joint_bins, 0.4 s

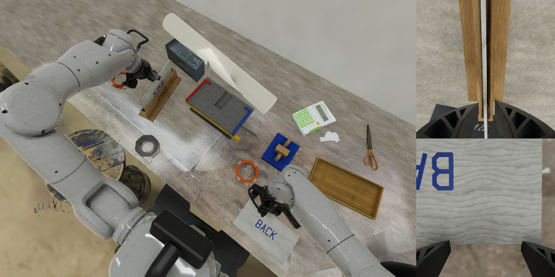R joints 17 -40 -34 -115 5 -27 71, 301 -162 19, -21 1 -98, 7 100 0, 63. L joints 106 49 -75 -91 43 -43 6, 443 479 166, 34 4 -94, -13 99 0, 24. Camera 119 -26 954, 28 20 -94, 57 -82 0

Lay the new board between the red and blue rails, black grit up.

129 131 126 112 119 126 128 176 128 128 128 128 128 128 128 67
